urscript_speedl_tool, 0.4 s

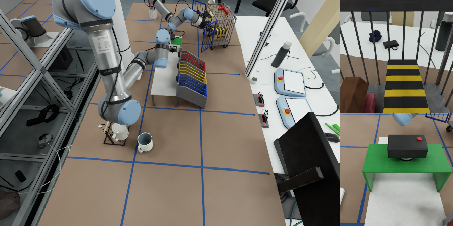R -22 762 1059, 5 77 64, 100 0 -8, 78. L 388 869 1508, 81 57 14, 18 0 -98, 86. Camera 1007, 0 82 57, 100 0 0

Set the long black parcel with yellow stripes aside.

speedl(in_tool([0.000, 0.000, 0.000, 0.00, 0.00, 0.00]), a=5) # right
rq_move(29) # right
speedl(in_tool([0.001, -0.001, -0.004, 0.00, 0.01, 0.00]), a=5) # left
rq_move(194) # left
